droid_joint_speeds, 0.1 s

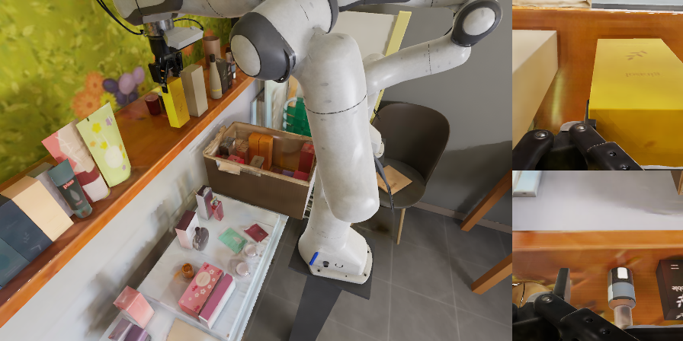R joints -5 -63 -6 -160 -3 127 -8, 353 -362 590, 51 -2 -86, 1 100 -1, 88. L joints 20 18 -43 -88 13 102 -28, 612 127 541, 1 2 -100, -3 100 2, 65. Camera 15 787 932, 29 -67 -68, -92 -39 0

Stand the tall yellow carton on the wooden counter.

[0.00, 0.00, 0.00, 0.00, 0.00, 0.00, 0.00, 0.00, 0.01, -0.03, 0.00, -0.02, -0.02, 0.01, 0.01, 0.71]
